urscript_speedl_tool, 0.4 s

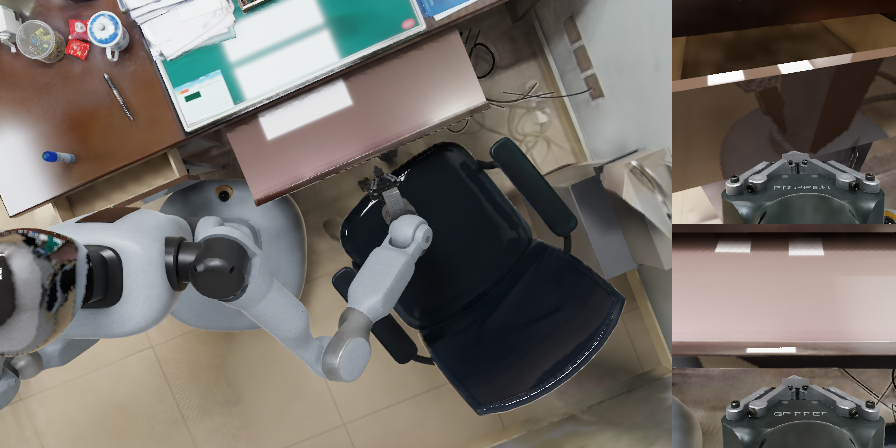R 59 1645 65, -25 77 59, 92 0 39, 0. L -695 1731 -87, -10 60 79, 99 0 12, 0. Camera 1597, -3 100 -6, 100 3 0

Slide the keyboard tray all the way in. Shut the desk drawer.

speedl(in_tool([0.084, 0.003, 0.077, 0.00, -0.01, 0.01]), a=5) # right
rq_move(255) # right
speedl(in_tool([0.029, -0.015, 0.041, 0.00, -0.01, 0.00]), a=5) # left
rq_move(255) # left
